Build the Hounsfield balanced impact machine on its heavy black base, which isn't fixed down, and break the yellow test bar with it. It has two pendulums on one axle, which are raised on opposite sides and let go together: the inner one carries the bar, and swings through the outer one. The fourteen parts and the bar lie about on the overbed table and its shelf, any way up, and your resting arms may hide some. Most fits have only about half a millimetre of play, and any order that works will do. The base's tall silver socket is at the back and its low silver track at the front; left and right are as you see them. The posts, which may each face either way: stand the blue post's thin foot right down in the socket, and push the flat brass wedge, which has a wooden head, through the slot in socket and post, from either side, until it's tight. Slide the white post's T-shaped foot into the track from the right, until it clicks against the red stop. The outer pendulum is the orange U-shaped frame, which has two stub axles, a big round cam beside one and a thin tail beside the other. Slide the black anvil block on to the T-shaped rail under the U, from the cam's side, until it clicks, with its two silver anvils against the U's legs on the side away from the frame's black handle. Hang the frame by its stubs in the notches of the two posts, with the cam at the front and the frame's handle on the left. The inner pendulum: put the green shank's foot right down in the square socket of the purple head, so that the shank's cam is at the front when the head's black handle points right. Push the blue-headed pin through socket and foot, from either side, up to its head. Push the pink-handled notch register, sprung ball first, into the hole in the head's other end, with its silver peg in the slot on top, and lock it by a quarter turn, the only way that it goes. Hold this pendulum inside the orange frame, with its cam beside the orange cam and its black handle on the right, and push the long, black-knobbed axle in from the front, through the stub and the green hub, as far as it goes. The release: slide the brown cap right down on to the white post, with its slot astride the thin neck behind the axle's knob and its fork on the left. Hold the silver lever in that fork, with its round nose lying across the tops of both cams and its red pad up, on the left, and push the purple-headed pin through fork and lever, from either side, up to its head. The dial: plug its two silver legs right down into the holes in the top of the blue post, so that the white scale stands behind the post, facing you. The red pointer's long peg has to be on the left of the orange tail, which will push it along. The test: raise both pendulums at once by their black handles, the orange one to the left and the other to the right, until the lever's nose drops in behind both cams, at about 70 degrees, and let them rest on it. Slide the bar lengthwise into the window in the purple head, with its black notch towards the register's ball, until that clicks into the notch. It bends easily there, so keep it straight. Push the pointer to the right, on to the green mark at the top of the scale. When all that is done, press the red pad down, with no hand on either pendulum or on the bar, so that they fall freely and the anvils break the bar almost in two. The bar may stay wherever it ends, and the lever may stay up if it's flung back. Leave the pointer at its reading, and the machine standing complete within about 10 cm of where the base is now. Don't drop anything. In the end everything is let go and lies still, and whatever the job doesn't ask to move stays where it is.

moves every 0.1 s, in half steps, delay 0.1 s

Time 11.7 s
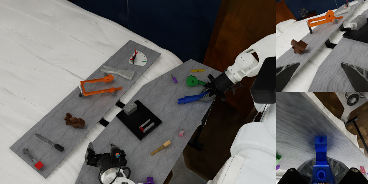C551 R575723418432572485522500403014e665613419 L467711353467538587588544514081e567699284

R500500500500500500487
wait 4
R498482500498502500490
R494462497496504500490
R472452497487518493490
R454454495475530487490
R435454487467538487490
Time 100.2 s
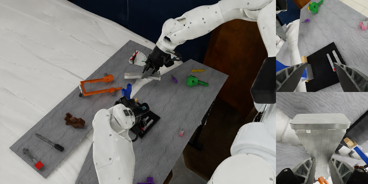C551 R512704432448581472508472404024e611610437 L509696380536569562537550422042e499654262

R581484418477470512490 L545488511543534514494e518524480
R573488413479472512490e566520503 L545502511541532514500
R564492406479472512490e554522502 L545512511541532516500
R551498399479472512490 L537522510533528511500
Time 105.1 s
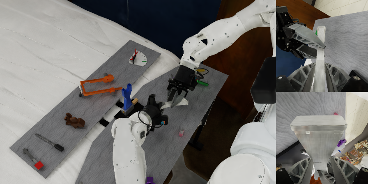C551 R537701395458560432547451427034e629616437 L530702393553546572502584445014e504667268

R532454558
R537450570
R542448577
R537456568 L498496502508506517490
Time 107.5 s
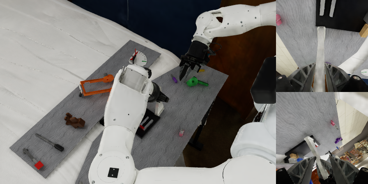C551 R549687415457560433547451426034e645618433 L525695398536584540420505560014e490635294

L492514499499512514490
L496510498499506506490e501478508
Le499480506
hold
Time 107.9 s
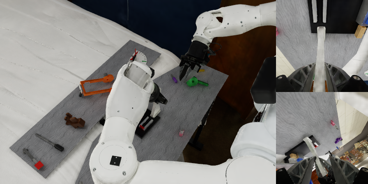C551 R549687415457560433547451426034e645618433 L523697398532586538423501563014e491630297

hold
hold
hold
hold
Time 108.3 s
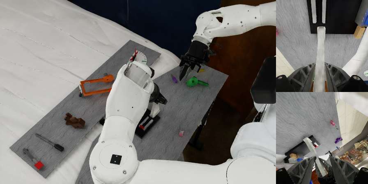C551 R549687415457560433547451426034e645618433 L524697398532586538423501564014e490630297

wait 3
L499500494
L497500490
L493500485498502500490
L493500487
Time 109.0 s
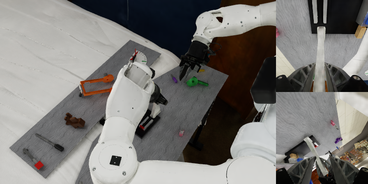C551 R549687415457560433547451426034e645618433 L524697396533587538424501565014e490629296

L495500493
L496500498e500488498
Le500488500
hold
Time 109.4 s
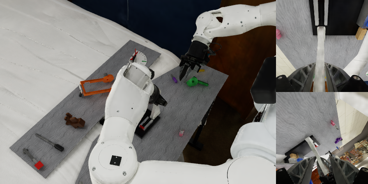C551 R549687415457560433547451426034e645618433 L523696395533587538424501565014e490628295

hold
hold
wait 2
L494500495
L491500491
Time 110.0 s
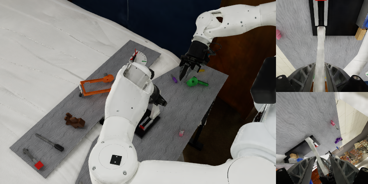C551 R549687415457560433547451426034e645618433 L523697395533587537424501565014e490627295

L493500493
L493500493
L493500491
L493500493
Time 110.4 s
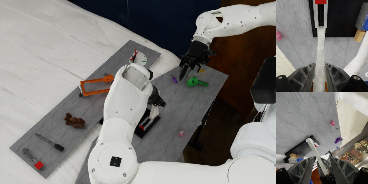C551 R549687415457560433547451426034e645618433 L522696394533586538424501565014e490627294

L495502493e500488498
L494502495e500488498
L494504495
L494504495
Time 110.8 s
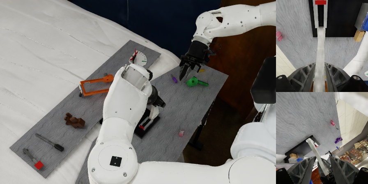C551 R549687415457560433547451426034e645618433 L522696394533586538424501565014e490626294

L494504495
L496504498
L496502498
L496502498
L496502498
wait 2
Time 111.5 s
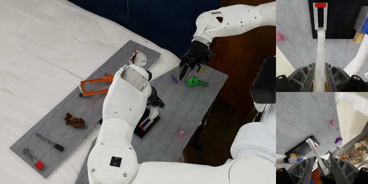C551 R549687415457560433547451426034e645618433 L521697393533587537424501565014e490625293

hold
L500498500498500502490
L498498496
L497498494
L493498491
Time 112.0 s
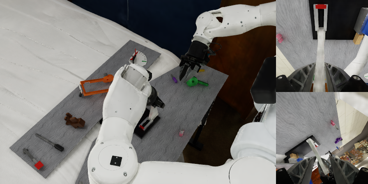C551 R549687415457560433547451426034e645618433 L521697393532587536424501564014e490625293

L493498491
L493498491e501486494
L495498493e500486498
L496498496
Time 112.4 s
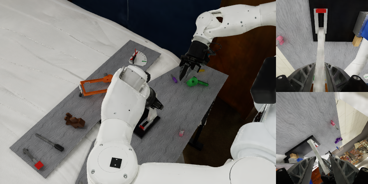C551 R549687415457560433547451426034e645618433 L519697391532587536424501565014e490624292

hold
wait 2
L495498493
L487498487
L484498482
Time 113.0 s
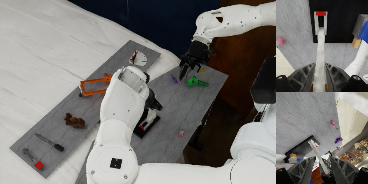C551 R549687415457560433547451426034e645618433 L518697389532587536424501565014e490623290

L484498480
L482498482
L479498486
L479500488
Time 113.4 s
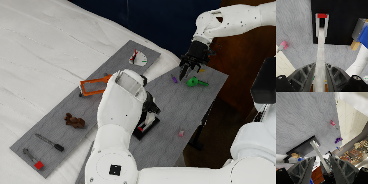C551 R549687415457560433547451426034e645618433 L516697386533587536424502566014e490623287

L484500494
L484498494
L483498492
L481500490
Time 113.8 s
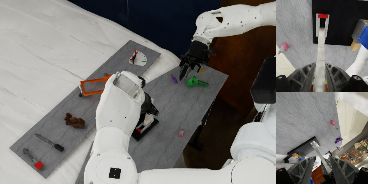C551 R549687415457560433547451426034e645618433 L515697384533587536424502565014e490622286

L483500490
L486498495
L490500497
L492500499
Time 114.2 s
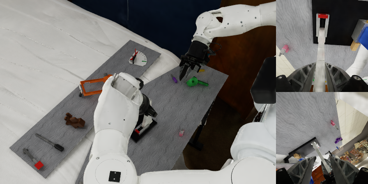C551 R549687415457560433547451426034e645618433 L514697383533587536424502565014e490622284

L492498499
L492498499
L492500499
L492500499
L492498499
L492498501
L492500501
L492500499
L492498499
L492498501
R500500500500500500491 L496500500500498502514
R500500500500500500491 L500500500
R500500500500500500485 L502500500500500502513
R500500500500500500489 L506498501
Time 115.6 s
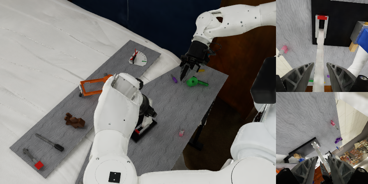C551 R549687415457560433547451426021e645618433 L513697383532588536423501564027e490622284

R500500500500500500494
hold
hold
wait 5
R480524484504502498500 L482502482500500500517
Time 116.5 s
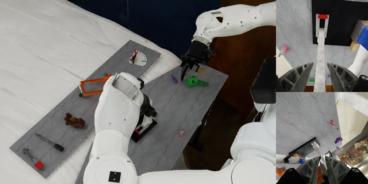C551 R549687415457560433547451426016e644617433 L514697383532588536424501565029e490622283

R459546466508504499500 L465502464500500500517
R449566447508504497492 L442520454500500500521
R446574442510504497492 L436538453500502500513
R444578436511504495489 L426566454498502502522
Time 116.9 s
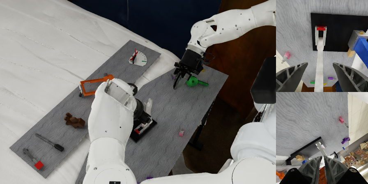C551 R538698408453565440543457420006e635616436 L505700376532587536426500567056e490623279

R444578434511504495494 L424584458496504500517
R446576434511504495500 L433590463496504500518
R446574436511504495500 L443586472496504500510
R454558441506502497500 L467570485498504500505
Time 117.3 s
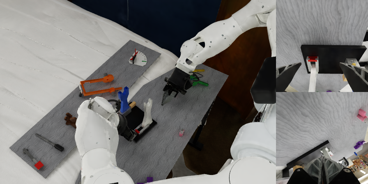C551 R525713397450570449537464414000e619616438 L491716369534588534429500570080e490628279

R461544446504500496500 L483558494
R472526463 L500538502
R481510472 L506526505
R491504489 L504512504
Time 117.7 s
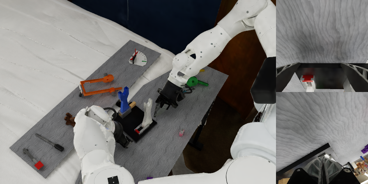C551 R519718390451572451536465413000e608619438 L490724369533588533429500570080e490631282

R496502496 L500506500
L498504498
hold
hold
hold
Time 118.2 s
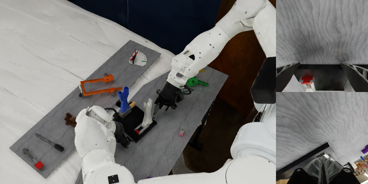C551 R519718389451572451536465414000e607619438 L490724370533588533429500570080e490632282

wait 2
R494500495 L502500502
R491498493 L504500504
R491498491 L507500507
R493500491 L509500507
